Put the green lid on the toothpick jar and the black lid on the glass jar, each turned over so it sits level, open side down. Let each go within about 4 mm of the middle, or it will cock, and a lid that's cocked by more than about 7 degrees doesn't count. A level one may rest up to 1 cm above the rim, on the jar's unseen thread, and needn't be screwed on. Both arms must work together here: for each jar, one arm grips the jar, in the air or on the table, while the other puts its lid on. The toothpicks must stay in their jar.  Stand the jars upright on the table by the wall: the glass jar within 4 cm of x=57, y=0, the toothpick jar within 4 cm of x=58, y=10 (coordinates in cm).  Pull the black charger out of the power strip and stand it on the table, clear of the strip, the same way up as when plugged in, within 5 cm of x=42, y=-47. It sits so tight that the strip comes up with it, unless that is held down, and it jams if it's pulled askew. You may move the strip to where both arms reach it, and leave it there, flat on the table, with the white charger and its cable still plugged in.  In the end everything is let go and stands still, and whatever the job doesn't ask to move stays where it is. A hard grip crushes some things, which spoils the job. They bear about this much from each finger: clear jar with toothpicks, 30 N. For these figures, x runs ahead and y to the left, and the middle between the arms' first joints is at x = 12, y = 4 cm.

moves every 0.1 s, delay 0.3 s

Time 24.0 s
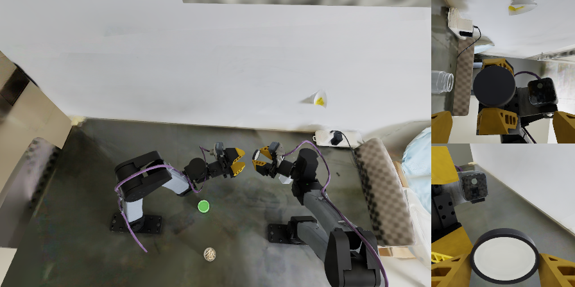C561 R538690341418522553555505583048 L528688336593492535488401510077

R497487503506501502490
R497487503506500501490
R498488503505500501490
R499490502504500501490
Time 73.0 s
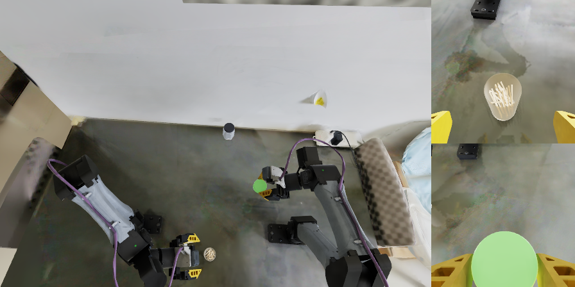C561 R538688309418556506506499600044 L486706254584554508509501400078

hold
hold
hold
hold
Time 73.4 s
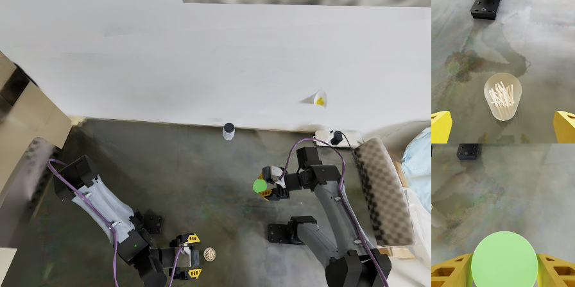C561 R538688309418556506507500600044 L486706254584554508509501400078

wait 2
L506509500500500496500
L511518500500500493500
L516525500501500490500
L522519499500499487500
L521502496497499486500
L522494494494499484500
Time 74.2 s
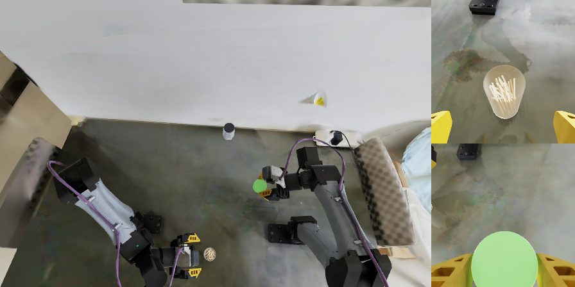C561 R538688309418556506507500600044 L486715256584553509507505400078

L521492494494499484500
L518499498496498487500
L514496499497498490500
L514491498496498490500
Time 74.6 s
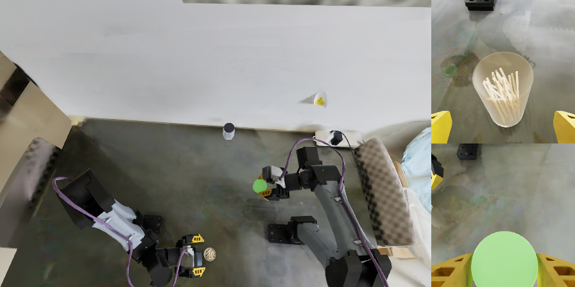C561 R538688309418556506507500600044 L490720255588547508507505400078

L513492499496498491500
L510499501498498493500
L509502502499498494500
L509501501498499493500
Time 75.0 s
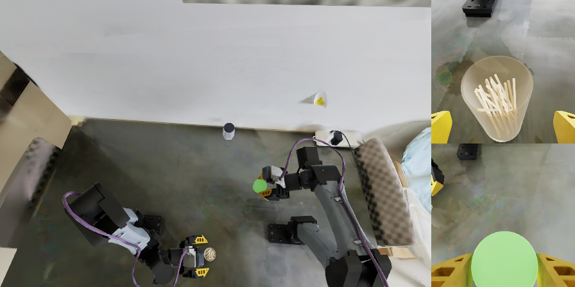C561 R538688309418556506507500600044 L493722254591541507507503400078

L509499501498499493500
L507496501498499494500
L506493499497499495500
L504494499497499496500
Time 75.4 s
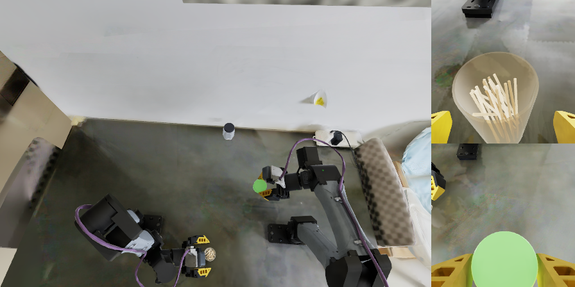C561 R538688309418556506507500600044 L495725255592539508507504400078

L503497501498499498500
L503498501
L502499501
L502500500500499499480
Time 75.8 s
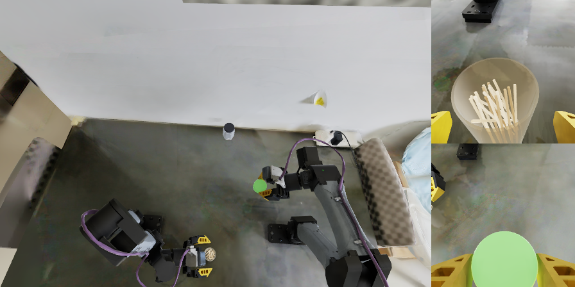C561 R538688309418556506507500600044 L496723255593536507507501400078

L501500500500499499480
L501500500500499500489
hold
hold
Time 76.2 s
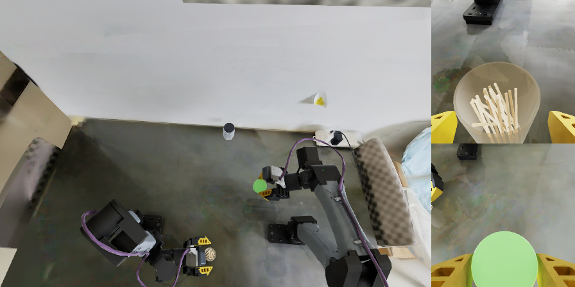C561 R538688309418556506507500600044 L496723255593536508508501400059

hold
hold
hold
hold
hold
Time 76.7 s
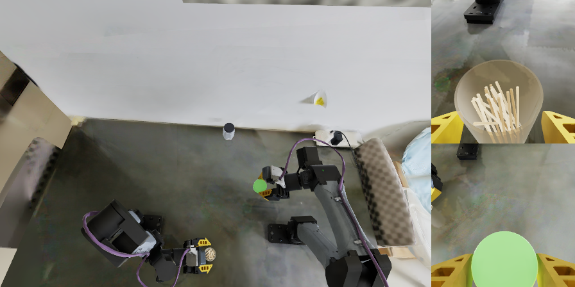C561 R538688309418556506507500600044 L496723255593536508508501400059

hold
hold
hold
hold
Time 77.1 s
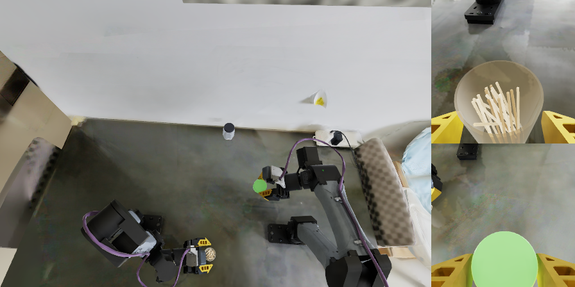C561 R538688309418556506507500600044 L496723255593536509509502400059

hold
L500500501
hold
L500500501500500499495
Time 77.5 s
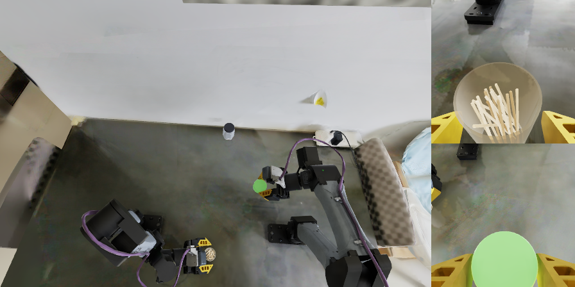C561 R538688309418556506507500600044 L496723255593536509509502400059

L500500501500500499495
L500500500500500499493
L500500500500500499493
L500500501500500499493
L500500501500500499493
L499501501500500500493
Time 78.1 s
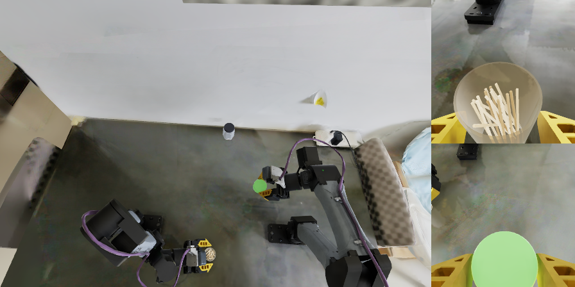C561 R538688309418556506507500600044 L496723255593536509509502400049

L499503501500500501493
L498503502501500501493
L498503502501500501495
L498503502501501501495
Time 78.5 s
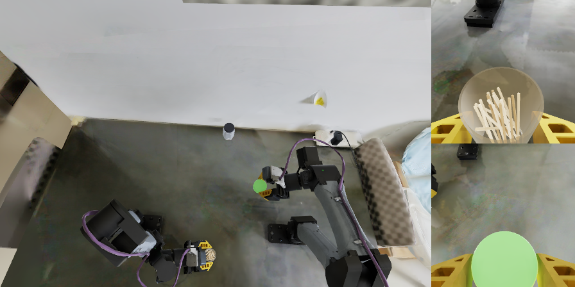C561 R538688309418556506507500600044 L497722255593535508509500400042

L498492502501501501507
L498480502
L499472503
L500470504502501502500
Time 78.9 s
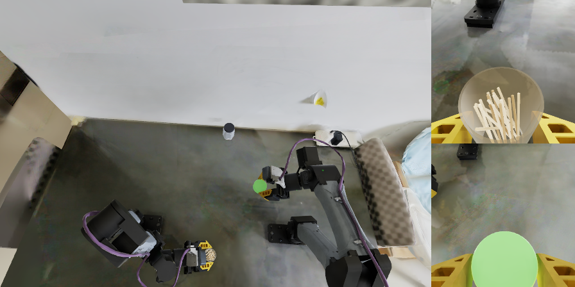C561 R538688309418556505507500600044 L497722255594534508509500400042

L503485511504502505500
L507493515505503507500
L512499519505505506500
L514499518503508504500
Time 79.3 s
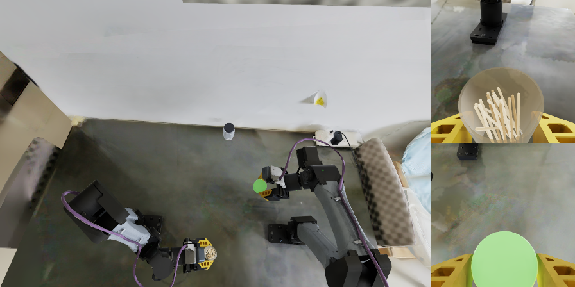C561 R538688309418556505507500600044 L497711257595531509511496401042

L516498517502510503500
L516496516500512501500
L517493514499513499500
L518491512499513497500
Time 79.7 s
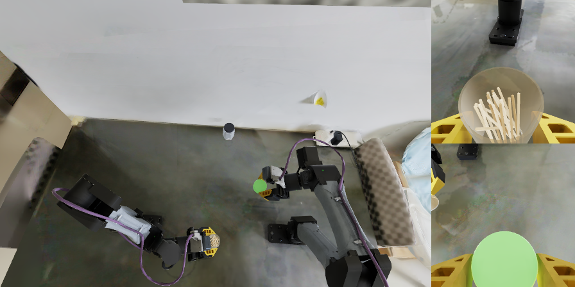C561 R538688309418556505507500600044 L501713268592536514514501401042

L519491511499513497500
L520491511499514497500
L523488512499514496500
L527483512499514494500
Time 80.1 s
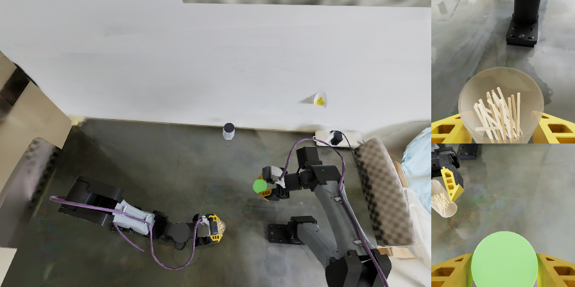C561 R538688309418556505507500600044 L505714279591539512513502401042

L528481511499514493500
L528481512500513493500
L527481513500513493500
L527481514501513493500
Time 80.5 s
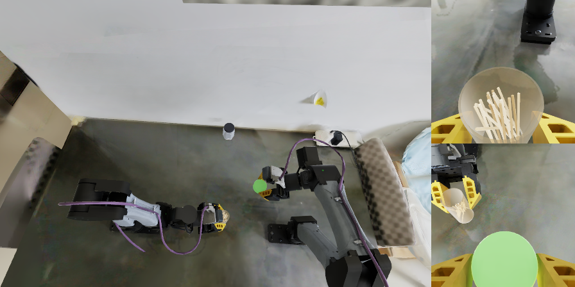C561 R538688309418556505507500600044 L510716288590542509510500400042

L527482516501513493500
L526483516501513494500
L520485506501511494500
L518486504501511495500
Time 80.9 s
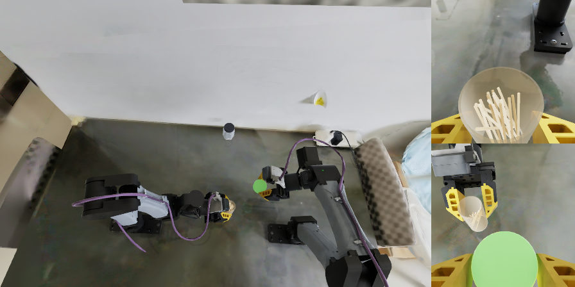C561 R538688309418556505507500600044 L516715297591541505506499400042

L516489504500511496500
L518488509500510496500
L514489505500508497500
L511492500500508498500
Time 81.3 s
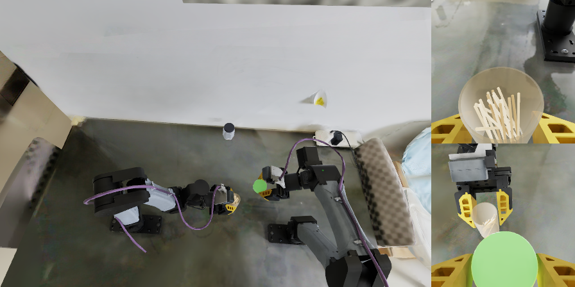C561 R538688309418556506507500600044 L520714302592539501502499400042

L510495498500508499500
L510496502500507499500
L510495503500507499500
L510494502500507499500
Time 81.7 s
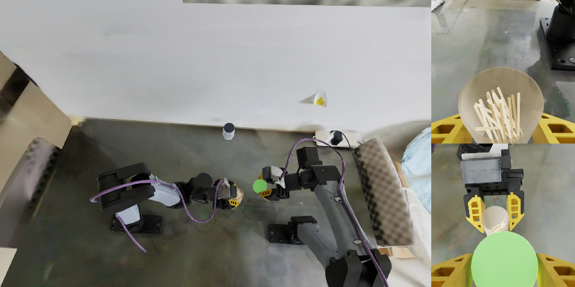C561 R538688309418556506507500600044 L523713306593537500500499400042

L510494501499507499500
L509494501499507499500
L507495498499507499500
L506496496500507500500
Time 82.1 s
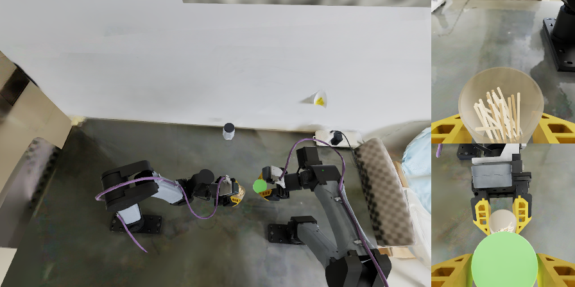C561 R538688309418556506507500600044 L525712309593536499499500400042

L505496494500506500500
L506495494500506499500
L505495494499506499500
L505494494499506499500
